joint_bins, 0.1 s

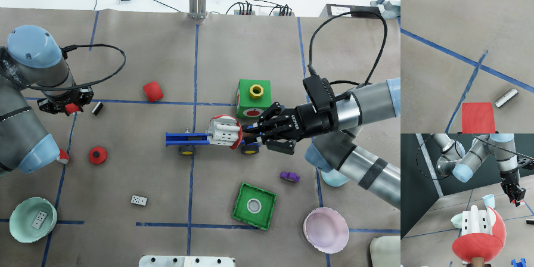R joints 44 -63 77 26 137 38, 396 -135 255, -19 93 -31, 96 10 -27, 16. L joints -45 -116 -100 -82 -111 -79, 514 345 117, 4 20 -98, 45 -88 -16, 34. Camera 195 -22 807, 35 0 -94, 2 -100 1

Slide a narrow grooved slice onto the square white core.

128 128 128 128 128 128 0 129 121 128 134 126 147 0
